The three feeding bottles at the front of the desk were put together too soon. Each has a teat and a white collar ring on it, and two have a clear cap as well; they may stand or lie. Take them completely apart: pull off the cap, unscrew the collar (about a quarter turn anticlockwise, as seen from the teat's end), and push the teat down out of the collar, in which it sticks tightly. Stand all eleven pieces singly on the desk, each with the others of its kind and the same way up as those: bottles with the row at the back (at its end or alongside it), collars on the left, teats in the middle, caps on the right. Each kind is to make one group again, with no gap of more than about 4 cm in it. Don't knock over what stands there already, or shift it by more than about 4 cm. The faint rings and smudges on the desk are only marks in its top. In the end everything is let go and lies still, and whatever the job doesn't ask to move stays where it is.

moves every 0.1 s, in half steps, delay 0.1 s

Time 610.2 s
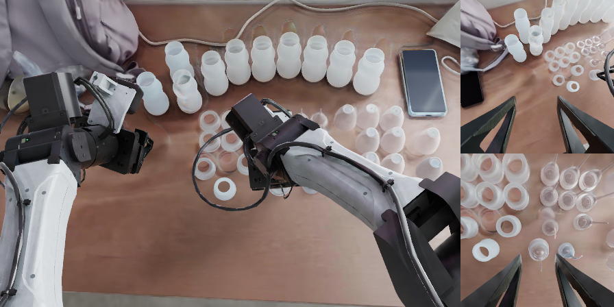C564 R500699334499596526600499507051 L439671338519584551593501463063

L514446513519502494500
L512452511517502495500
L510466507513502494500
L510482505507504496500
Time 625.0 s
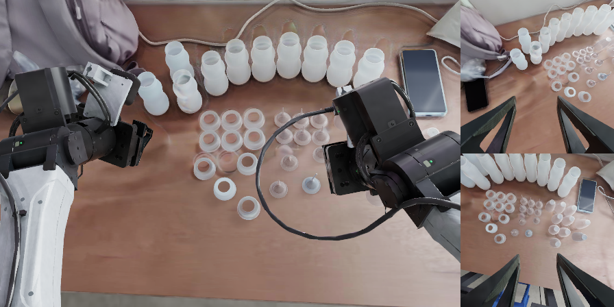C564 R526660323492588547598500517056 L441664340521579557593502463063

hold
hold
hold
hold
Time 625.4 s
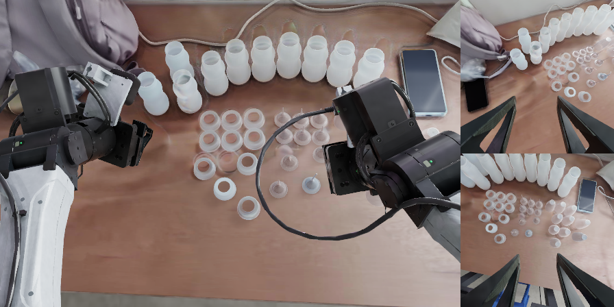C564 R526660323492588547598500517056 L441664340521579557593502463063

done
